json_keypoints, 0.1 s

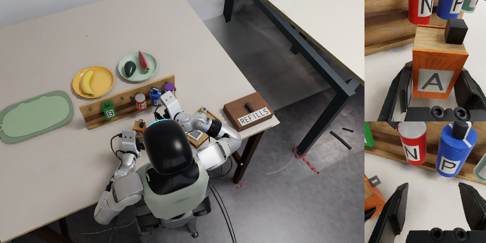R 330 -79 129, 85 31 -43, 35 -94 1, 57. L 300 29 65, 83 -53 -18, -53 -85 0, 42. Camera -331 101 1104, 49 -21 -84, -38 -93 1
{"right": {"points": [228.2, -116.1, 181.3, 316.3, -42.8, 128.7, 343.3, -115.4, 129.6]}, "left": {"points": [200.4, 92.2, 86.9, 283.6, 2.9, 65.2, 316.7, 55.3, 65.0]}}

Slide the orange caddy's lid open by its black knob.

{"right": {"points": [206.6, -111.1, 191.2, 269.4, -22.2, 130.3, 310.2, -76.7, 131.0]}, "left": {"points": [200.5, 92.2, 86.9, 294.8, 20.5, 65.1, 305.7, 37.7, 65.1]}}
